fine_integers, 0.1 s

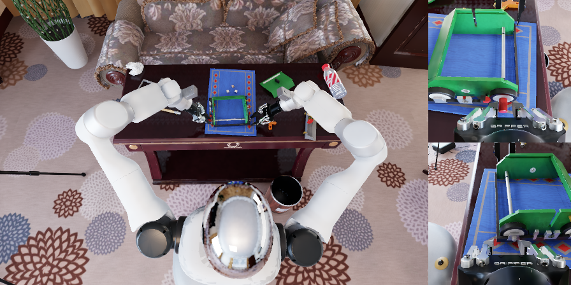R 575 -108 25, -5 67 -74, 100 8 0, 41. L 560 99 29, 7 -56 -83, -99 -13 1, 23. Camera -84 43 1054, 46 2 -89, 6 -100 1
57496,-10829,2470,-17121,-18599,-6609,4122,56027,9892,2948,20162,-17627,6148,2324

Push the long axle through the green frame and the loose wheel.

57476,-11651,3395,-17126,-18576,-6581,3964,55870,10534,3798,20201,-17622,6176,2362
